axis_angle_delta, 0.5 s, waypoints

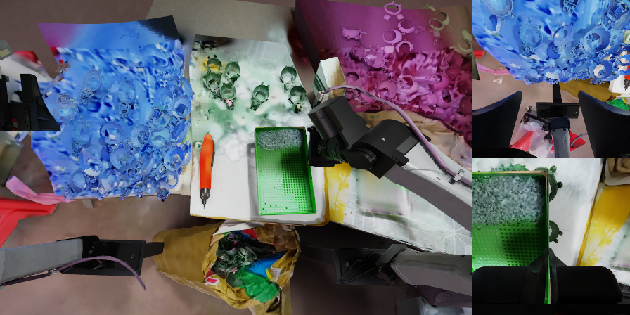R 279 -188 154, 43 8 -90, 6 -100 -6, 2. L 276 448 311, 44 1 -90, 3 -100 0, 87. Camera 74 11 705, 34 1 -94, 3 -100 0

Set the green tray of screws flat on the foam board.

right position: 2.6 10.3 -2.3; rotation: -0.83 -0.32 -0.46 3.7; gripper: 0.0
left position: 0.0 0.0 0.0; rotation: -0.48 -0.87 -0.09 0.1
